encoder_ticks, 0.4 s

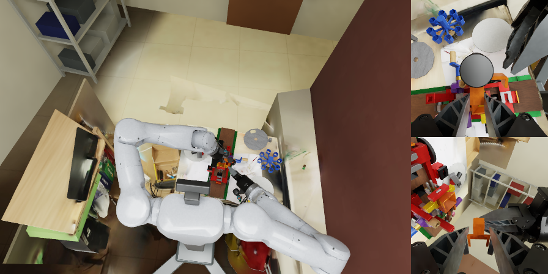R joints 1 18 -53 -137 -66 6 -16, 292 -151 219, 71 64 -28, -7 46 88, 26. L joints -12 -69 23 -105 -67 35 -20, 344 -115 206, 5 -48 -87, -97 20 -17, 16. Camera -155 -47 1355, 48 3 -88, 10 -99 2
2056,2256,1443,492,1301,2118,1869,26,1911,1266,2314,855,1285,2449,1818,16

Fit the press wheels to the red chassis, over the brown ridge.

2043,2286,1457,487,1291,2099,1861,26,1911,1266,2314,855,1285,2449,1818,0
